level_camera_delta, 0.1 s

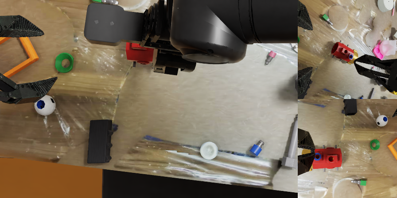R -186 806 148, -36 93 5, 13 0 99, 8. L -357 750 141, 54 82 18, 32 0 -95, 77. Camera 901, -25 96 9, 97 25 0

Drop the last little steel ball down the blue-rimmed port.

R495503506500499502492 L500500500500500500501
